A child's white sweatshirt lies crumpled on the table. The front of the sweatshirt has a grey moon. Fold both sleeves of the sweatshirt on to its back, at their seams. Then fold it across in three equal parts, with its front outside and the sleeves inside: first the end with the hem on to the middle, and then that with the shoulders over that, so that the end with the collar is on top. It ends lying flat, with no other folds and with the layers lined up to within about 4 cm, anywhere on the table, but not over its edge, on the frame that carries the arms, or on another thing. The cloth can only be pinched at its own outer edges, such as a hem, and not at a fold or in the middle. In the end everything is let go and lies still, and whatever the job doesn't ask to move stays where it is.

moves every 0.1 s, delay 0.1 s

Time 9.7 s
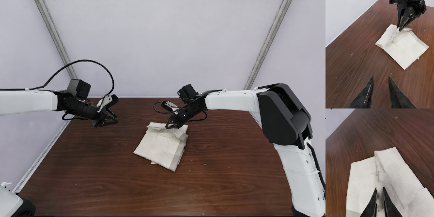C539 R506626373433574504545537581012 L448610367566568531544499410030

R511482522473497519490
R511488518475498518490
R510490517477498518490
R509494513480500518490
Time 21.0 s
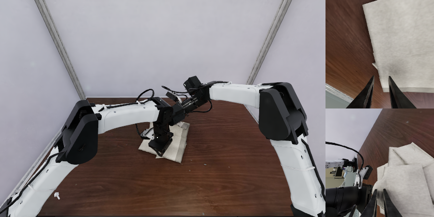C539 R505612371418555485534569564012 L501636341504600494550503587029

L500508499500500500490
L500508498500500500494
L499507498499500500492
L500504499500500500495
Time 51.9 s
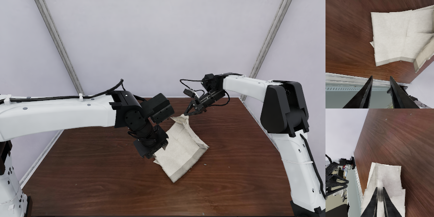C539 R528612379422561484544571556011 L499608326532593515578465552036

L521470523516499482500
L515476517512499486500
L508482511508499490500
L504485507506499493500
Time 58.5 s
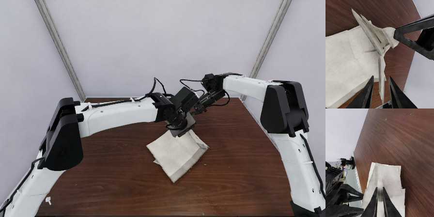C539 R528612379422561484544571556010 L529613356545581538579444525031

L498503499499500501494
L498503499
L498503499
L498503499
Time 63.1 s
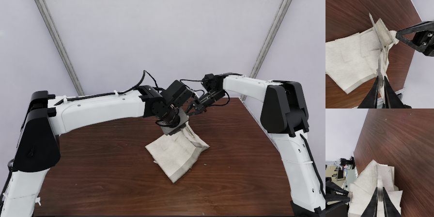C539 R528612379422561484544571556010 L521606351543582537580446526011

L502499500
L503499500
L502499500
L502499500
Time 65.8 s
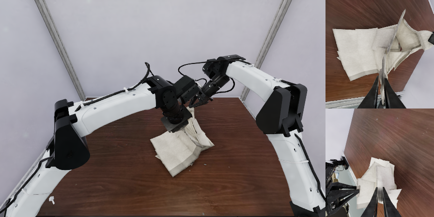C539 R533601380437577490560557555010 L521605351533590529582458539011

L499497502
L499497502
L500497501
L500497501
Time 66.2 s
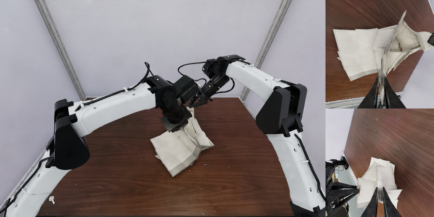C539 R532601380437577490560557555010 L521605351533590529582458539011

L500497500
L500498500
L500498500
L501496501
L502493501
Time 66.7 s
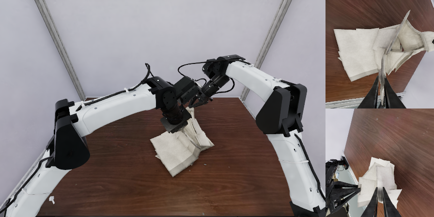C539 R532601380437577490560557555010 L520607351532590529582459540011

L501493501
L501493501
L501493501
L500494500
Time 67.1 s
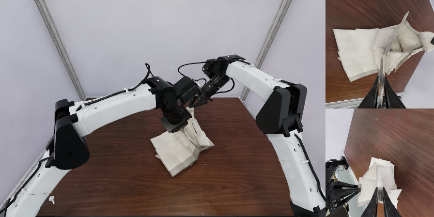C539 R532601380437577490560557555010 L520606351532590529582458539011

L500495500
L500496500
L501498500
hold
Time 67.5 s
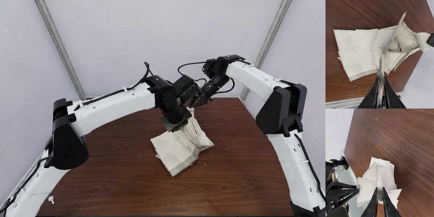C539 R532601380437577490560557555010 L520605352533590530581457539011

hold
hold
R503501502500500501491 L507501503501499498490
R506502503500501502491 L513501506502497495490
R508503503500502503491 L518501509504496493490
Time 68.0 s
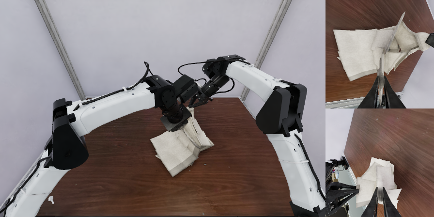C539 R532601380437577490560557556010 L521604352534589530581456539011

R509504503499503504491 L522504510504495492490
R512502503499503504491 L524507510504495491490
R512492504501504505491 L526510509504495491490
R512487504503504505491 L521514506503496494519
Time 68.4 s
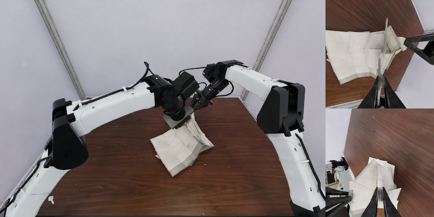C539 R534606381435575489561560552010 L525601355540584536575448540011

R512487502502504505491 L515518503501498497519
R512488502502503505491 L510521500500499500531
R511489502502503506491 L507524497498500502515
R512493502501504507491 L498514491498500503509
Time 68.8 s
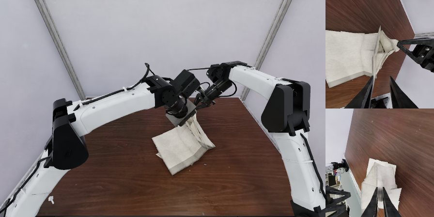C539 R537607383433574491561561551010 L528599358544580541571441540038

R513495502501504508491 L491505485497500503500
R513496504501505509491 L480500478495501506500
R514497505502505509491 L474484474495501505500
R513498505502505509491 L464485469491502509494
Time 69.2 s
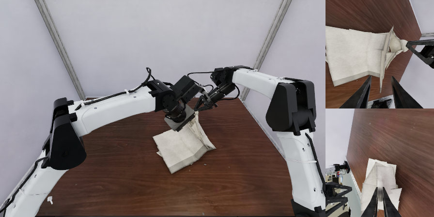C539 R541610385429570493560565547010 L525603356539583539573446542042

R513497505502505509491 L455499463486503515494
R511497505502504510491 L454525462482504519492
R510498504502504510491 L455548463479504522500
R510500503503503510491 L460561467478504522495
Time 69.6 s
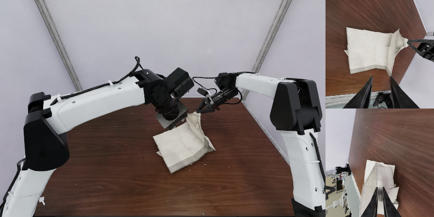C539 R545615387425566496558569543010 L515599349533589532577455545035

R509501502503503509491 L466561471480504520500
R508501502503502509491 L471561476481504518495
R508500503503502509491 L471567478481503518500
R506496502503502508491 L476557483485503516500
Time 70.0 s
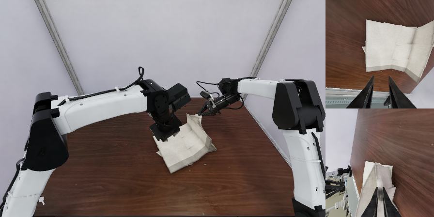C539 R548620388421561498555573540010 L508612342521596518583473548029

R504494500502501506491 L480544487488502512500
R502493498501501504491 L486527490491502509500
R500491497501500503491 L489518491493502506500
R500492496 L489517492493502506500
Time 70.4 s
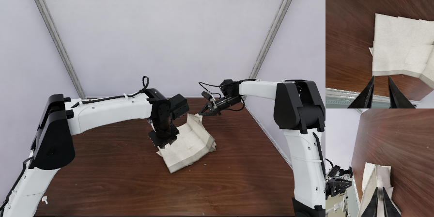C539 R549620389419558500553574541010 L505620340514598512585482549028

R501492495 L489516492493502506500
R501492495 L490516493494501506500
R501491497 L491514494495501505500
R501492499 L494509496497500503500
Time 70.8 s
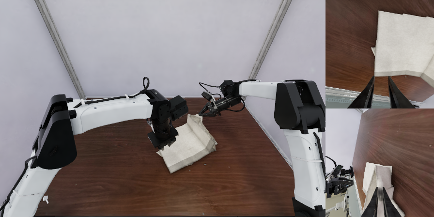C539 R549620388418557500552575541010 L504623339511599508586486549028

R501495500 L497503498
hold
R500503500 L501498501
R500503500 L501498501
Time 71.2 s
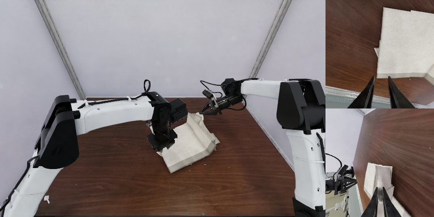C539 R549618388417556501551575542010 L503625338509599505587489549028

R500503500 L501498501
R500503500 L501498501
R500503500 L501498501
R500503500 L501498500
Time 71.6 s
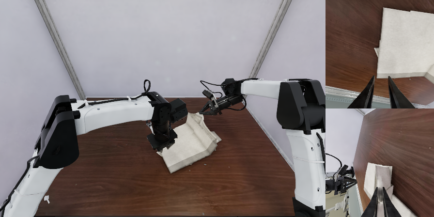C539 R549618388417556501551575542010 L503625338509599505587489549028

R500503500
R500503500
R500503500
R500502500
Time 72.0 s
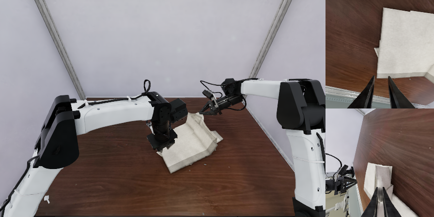C539 R549618388417556501551575542010 L503625338509599505587489549028

R500502500
R500502500
R500502500
R500502500
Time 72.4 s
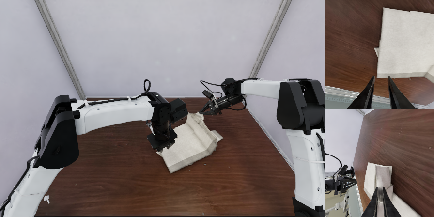C539 R549618388417556501551575542010 L503625338509599505587489549028

R500502500
R500502500
R500502500 L500504501505501505500
R500502500 L501509501510502510500
R500502500 L501514502515503514500
R500502500 L503518503518504517500
R500502500 L504521503520504518500
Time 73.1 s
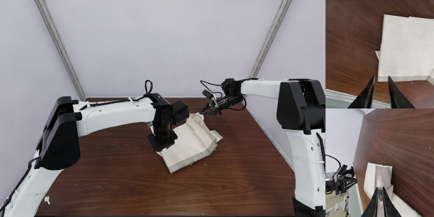C539 R549618388417556501551575542010 L502626338503599512588492547028

L502520506521504518500
R500502500 L499521510517502514500
L498522512512500509500
L500519512508500505500
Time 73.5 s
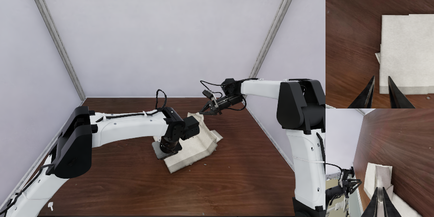C539 R549618388417556501551575542010 L503633337489596525591500542028

L502518509506500502500
L501516507505500502500
L500516506504500502500
L501512506504500502495
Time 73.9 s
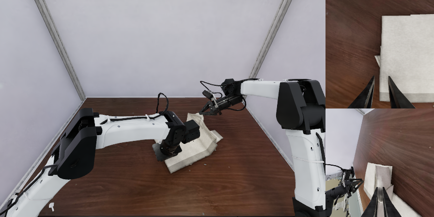C539 R549618388417556500551575541010 L502635338487595528591500542028

L502510505503500502495
L501510505503500502492
L501510505503500502495
L501510505503500502492
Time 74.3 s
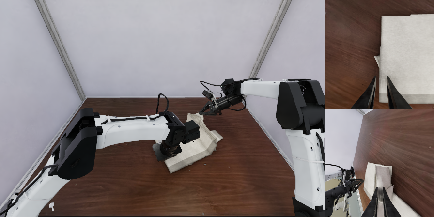C539 R549618388417556500551575541010 L502636338487595528591500542021

L501509504503500502495
L501506503502500501492
L502501501502500500495
L502498500501500499486
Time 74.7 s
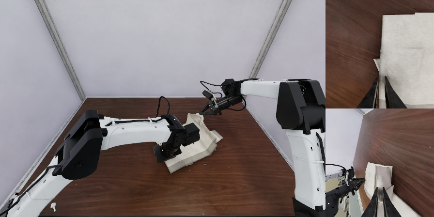C539 R549618388417556500551575541010 L502639339485594530591501542013

L502498499500500499488
L501499499500500500489
L501499499499500500489
L501499499499500500489
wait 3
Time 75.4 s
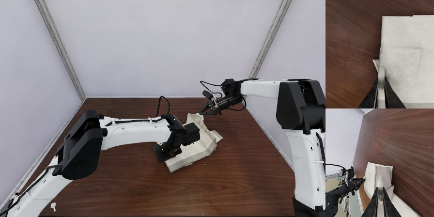C539 R549618388417556500551575541010 L502639340485594531591500542011

hold
hold
L499500498
L499500498
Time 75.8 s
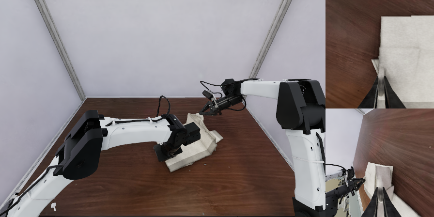C539 R549618388417556500551575541010 L503638340486594531591500542011

L498500498
L499500499
hold
hold
hold
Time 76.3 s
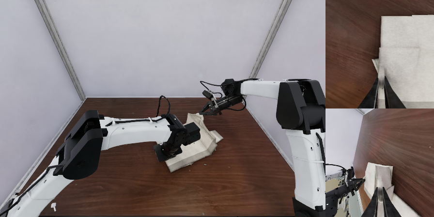C539 R549618388417556500551575541010 L503638340485594531591500542011

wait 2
R505504504498501502492
R511508508497501504492
R515513511496502506492
R518516511495502507492
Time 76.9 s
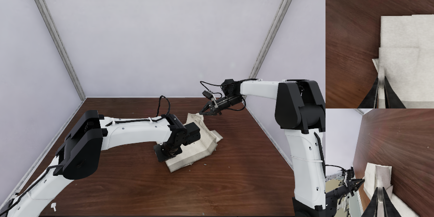C539 R550620390417556500552576539009 L503638340485594531591500542011

R516515508496502508492
R512512507497501509492
R506504504500500508492
R502498502501499507492
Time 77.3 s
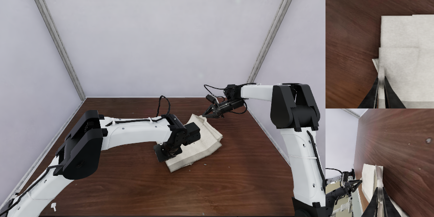C539 R556627393416554500551580532009 L503638340485594531591500542011

R499493501502498505492
R498491501503498505492
R498492500503498505492
R498495499502498505492
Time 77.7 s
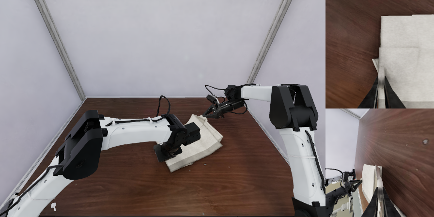C539 R556627394415553500550580532009 L503638340485594531591500542011

R499496499501499504492
R500498499
hold
hold
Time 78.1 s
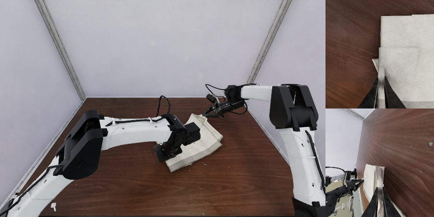C539 R555626393413549500546582534009 L503638340485594531591500542011

R501502499
R500502499
R500502499
R500502499
R500502499
R500502499
R500502499
R502505500
R504508502
R505510503499500499514
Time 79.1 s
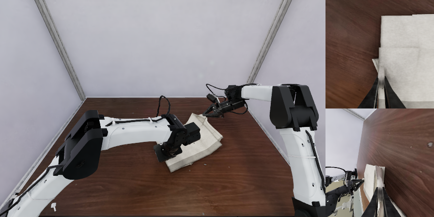C539 R556626394413549500546582534009 L503638340485594531591500542011

R506510504500500499506
R505504504501500499518
R504497506503500499510
R503493507503499499513
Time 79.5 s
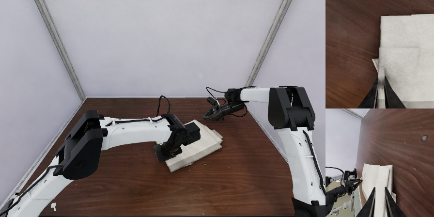C539 R557630393413549499546583531023 L503638340485594531591500542011

R503492507503499499505
R509483504504499495500
R516475498503499490500
R519470492504498482500
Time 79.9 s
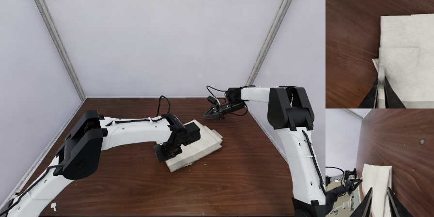C539 R558629394413549499546583532031 L503638340485594531591500542011

R519463489507498474500
R515459481510497469500
R511457476512497466500
R506467468512498465500
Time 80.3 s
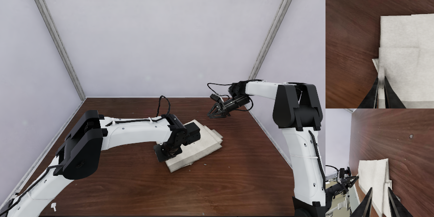C539 R563624391424565499561572535031 L503638340485594531591500542011

R502482464511499464500
R501496465511502463500
R503501472514504464500
R505504479518506465500
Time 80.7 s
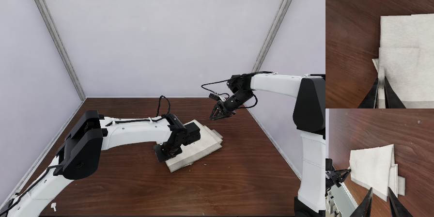C539 R562619377446584501576548543031 L503638340485594531591500542011

R506503485520508467500
R508506492522509469500
R508508498523510471500
R510503507520509479500
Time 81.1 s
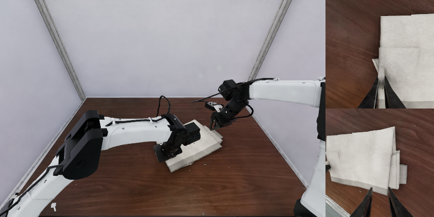C539 R561624365472595511586519548031 L503638340485594531591500542011

R510495514517508487500
R510486520514507493500
R510484518512506496500
R508484513510505497500
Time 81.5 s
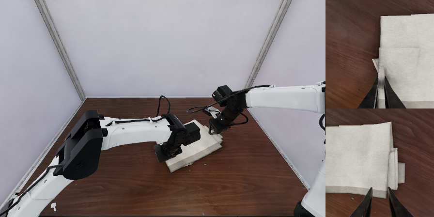C539 R561627365483597520588505547031 L503638340485594531591500542011

R507485511509505497500
R506486509507504498500
R504492506505503498500
R503499503
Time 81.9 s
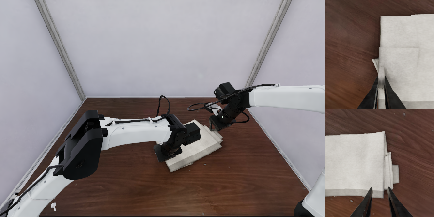C539 R562623367485595528590501545031 L503638340485594531591500542011

R501502501
R500503499
R499503498
R499503498
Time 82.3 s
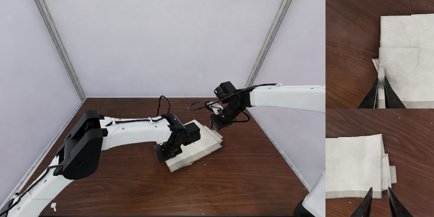C539 R563623368487595530590499543031 L503638340485594531591500542011

R499503498
R499503498
R499502499
R499502499
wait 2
R497520502
R495540505
R496548505
R497547506
R496526507
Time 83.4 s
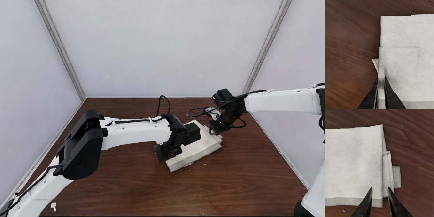C539 R563634367488596527590499543031 L503638340485594531591500542011

R495508510503500502500
R495501508503500501492
R497502504501500501492
R498503503500500500490
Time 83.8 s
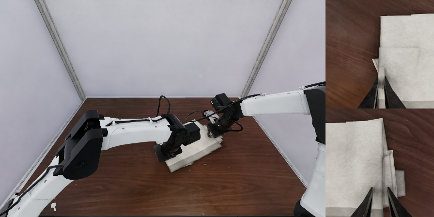C539 R563637369487595529590499543027 L503638340485594531591500542011

R498503502500500500495
R498504501500500500492
R498502501500500500495
R499502500500500500492
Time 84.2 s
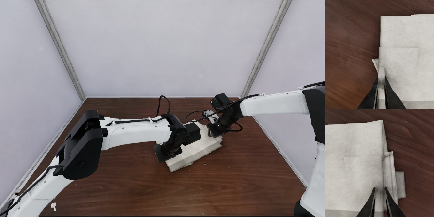C539 R562638370487595530590499543017 L503638340485594531591500542011

R500503499499500500494
R500502498499500500486
R500502498499500500488
R500502498499500500490
